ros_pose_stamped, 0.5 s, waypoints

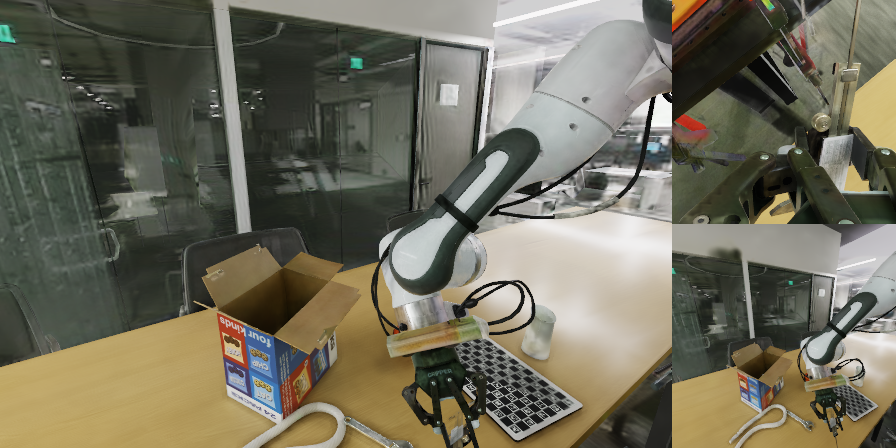R 339 111 130, -63 5 -78, 47 81 -33, 36. Camera 62 431 608, 88 -38 -30, -40 -91 -3
pose: {position: {x: 0.3391, y: 0.1115, z: 0.1303}, orientation: {x: -0.294, y: -0.895, z: 0.080, w: 0.325}}
gripper: {position: 0.0355}

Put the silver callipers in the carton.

pose: {position: {x: 0.3666, y: 0.0763, z: 0.1859}, orientation: {x: -0.208, y: -0.838, z: -0.071, w: 0.500}}
gripper: {position: 0.0004}
